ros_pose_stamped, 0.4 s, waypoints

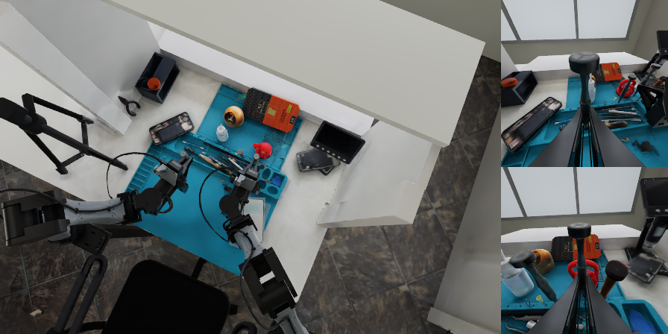R 441 -37 85, 100 1 -7, 1 -100 -4, 9. L 355 148 136, 97 -14 -18, -14 -99 1, 10. Camera 236 -111 1098, 18 8 -98, 42 -91 0
right_pose: {position: {x: 0.4415, y: -0.0369, z: 0.0851}, orientation: {x: -0.732, y: 0.011, z: -0.682, w: 0.016}}
right_gripper: {position: 0.0094}
left_pose: {position: {x: 0.3545, y: 0.1479, z: 0.1364}, orientation: {x: 0.767, y: -0.053, z: 0.637, w: 0.050}}
left_gripper: {position: 0.0095}

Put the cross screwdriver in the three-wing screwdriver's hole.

right_pose: {position: {x: 0.4386, y: -0.0404, z: 0.0438}, orientation: {x: -0.750, y: -0.012, z: -0.661, w: -0.009}}
right_gripper: {position: 0.0000}
left_pose: {position: {x: 0.3545, y: 0.1479, z: 0.1364}, orientation: {x: 0.768, y: -0.053, z: 0.637, w: 0.049}}
left_gripper: {position: 0.0000}
